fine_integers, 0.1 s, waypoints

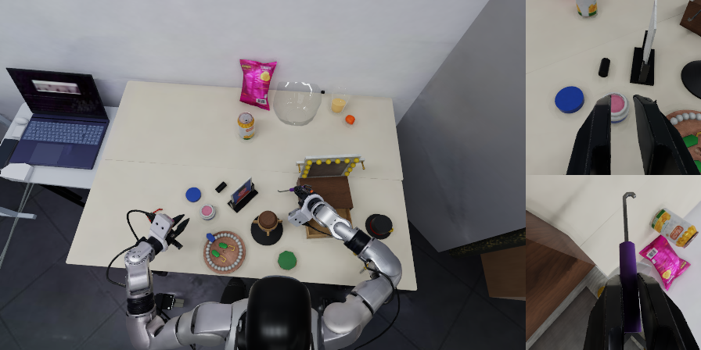R 392 -62 133, 66 40 -64, 21 72 66, 12. L 257 284 173, 77 -47 -42, -52 -85 0, 16. Camera 56 42 1001, 40 2 -92, 7 -100 1
39227,-6219,13288,5960,23272,8021,1171,25700,28355,17338,23343,-6565,14906,1581

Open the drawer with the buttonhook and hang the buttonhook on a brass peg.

40280,-6438,14396,5281,23246,7469,0,25771,28241,17388,23419,-6627,14845,1746
